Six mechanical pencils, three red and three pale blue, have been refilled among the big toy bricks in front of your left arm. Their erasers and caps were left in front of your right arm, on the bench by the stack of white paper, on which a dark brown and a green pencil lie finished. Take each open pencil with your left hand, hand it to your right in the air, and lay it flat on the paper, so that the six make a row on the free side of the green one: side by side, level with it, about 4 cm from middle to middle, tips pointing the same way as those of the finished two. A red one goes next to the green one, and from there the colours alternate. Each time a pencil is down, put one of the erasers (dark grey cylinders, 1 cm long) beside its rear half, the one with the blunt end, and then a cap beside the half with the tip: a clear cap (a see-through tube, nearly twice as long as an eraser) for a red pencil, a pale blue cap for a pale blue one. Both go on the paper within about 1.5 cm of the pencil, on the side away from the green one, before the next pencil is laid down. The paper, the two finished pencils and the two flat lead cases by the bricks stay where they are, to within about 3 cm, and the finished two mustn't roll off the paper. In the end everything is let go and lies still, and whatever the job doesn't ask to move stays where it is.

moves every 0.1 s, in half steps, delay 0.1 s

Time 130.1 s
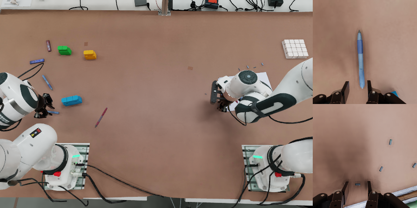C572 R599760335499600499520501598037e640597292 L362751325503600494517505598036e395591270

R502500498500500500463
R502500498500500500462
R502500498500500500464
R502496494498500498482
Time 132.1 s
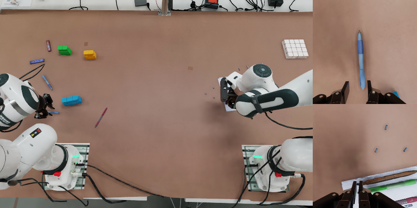C572 R610752337498600497510503599008e641592280 L362751324502600495518505598036e395591270

R602480541506486496491 L502516506
R600480541506486498491 L502516504
R600478541506484498491 L502516504
R600478539508484498491 L502516504
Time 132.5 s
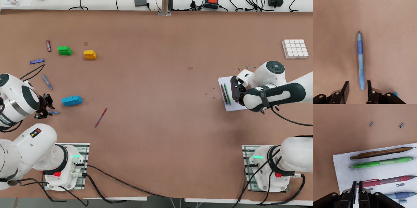C572 R624753340499600497502503600008e644592279 L362752324501600495517504599036e394591271

R600478539508484496491 L502514504
R598478539508486496491 L502512504
R590478537506486496491 L502508506
R572478535506488496491 L500502508
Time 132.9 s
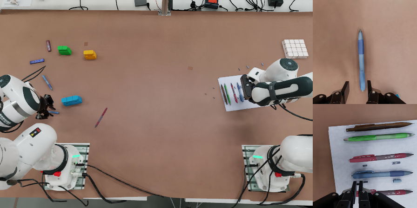C572 R638753344498600497495503600008e647592280 L362754324502600495516505599036e392591273

R562482534506488496491 L500498508
R552486534506490496491 L498496504
R544490532506490496491 L498494504
R530498530506494496491 L498496502
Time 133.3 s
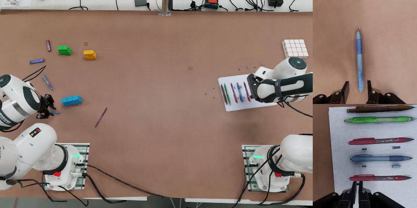C572 R646752345498600497490503600008e649592281 L362754325503600495515505599036e390591274

R520506528506494496491 L498496500
R512508526506496496491 L498496498
R508514524 L498496498
R506514524 L498496498
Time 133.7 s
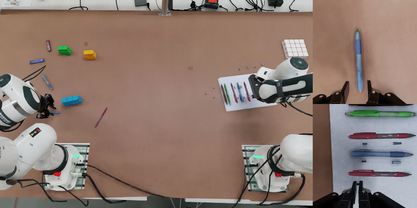C572 R648753346499600498487502599008e650592281 L362754325503600495516505599036e390591274

R506514524 L498496498
R506510524 L498496498
R506506526 L498496498
R506504528 L498496498
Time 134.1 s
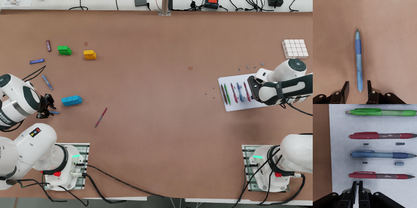C572 R648755345499600498487502599008e651593284 L362754325503600495516505599036e390591274

R506502528 L498496498
R506500528 L498496498
R504500528 L498496498
R504500528 L498496498
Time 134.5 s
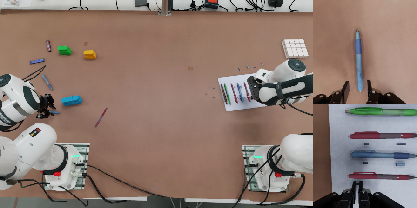C572 R648756345499600498487502599008e652593285 L362754325503600495516505599036e390591274

R504500528 L498498498
R502502524
R500504516 Le512500500
R496504508 Le512500502
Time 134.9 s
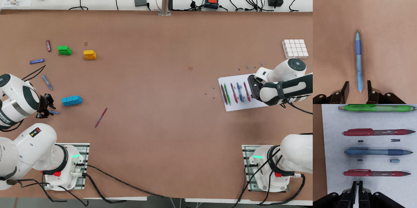C572 R649756348500600500488500599008e653594286 L362754325502600495516505599036e391591274

R496502502
R496500498
hold
hold
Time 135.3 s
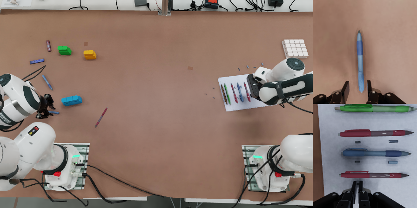C572 R648757349500600500488500599008e653594288 L362754325502600494515505599036e392591274

hold
hold
hold
hold
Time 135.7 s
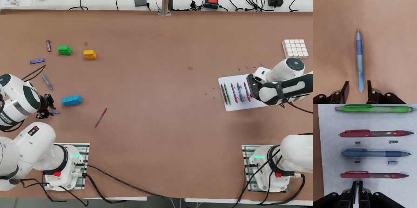C572 R648757349500600500488500599008e653594288 L362754325502600495516505599036e392591274

hold
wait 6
R502502498
R502504498
R502506498
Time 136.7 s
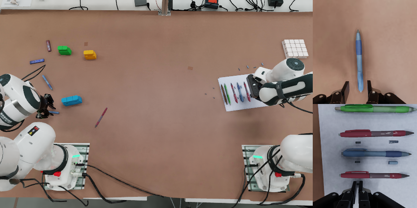C572 R648757349500600500488500599008e653594288 L362754325502600495516505599036e392591274

R500506500
R498506500
R498506500
R496506500498500502514
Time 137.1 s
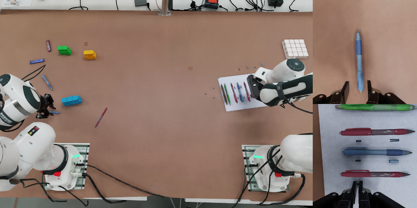C572 R649757349501600500488500599008e653594288 L362754325502600495516505599036e392591274

R496506500498500502507
R496506500498500502507
R496506500
R496506500
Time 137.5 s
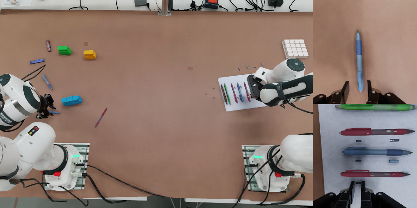C572 R649757348501600500488500599015e653594288 L362754325502600495516505599036e392591274

R496506500
R496506502
R496504504
R498502506
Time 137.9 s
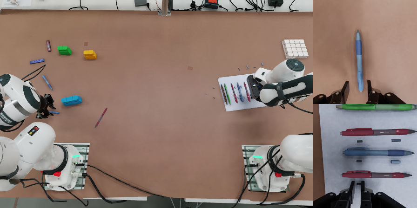C572 R649758348500600500488501599015e653594288 L362754325502600495516505599036e392591274

R498500506
R498498506
R500478504 L498510500502498502500
R500458502 L494518502504496502500
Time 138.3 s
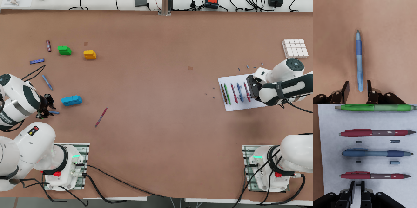C572 R648758348500600500488500599015e653595289 L362754325502600495516505599036e392591274

R500450522500496500522 L494524502504494502500
R502442542500494496522 L498530500504494502500
R502450562502492496521 L504532498
R499462576500492496507 L510532498
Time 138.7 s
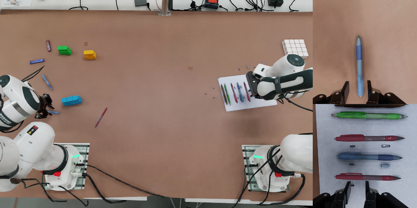C572 R646754353498600499486500599034e652594287 L359754325500600497514503599036e391591275

R497476580500492496500 L512530500
R493488584498490496500 L514526502
R489500588498490496500 L514522502
R487508590496490496500 L514520504
